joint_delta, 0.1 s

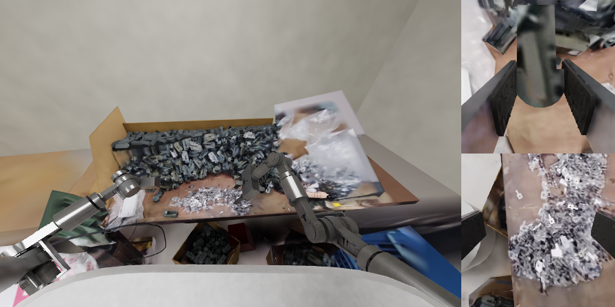R joints 148 -101 -89 -35 22 88 -80, 586 -31 126, 2 49 -87, 100 -2 1, 94. L joints -112 -63 132 -94 -12 73 -49, 640 468 110, 50 6 -86, 13 -99 0, 34. Torso joints 286. Base. Camera 58 1 858, 77 0 -64, 1 -100 1

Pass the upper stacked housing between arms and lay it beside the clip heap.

L497503500490497510499466 B500500500
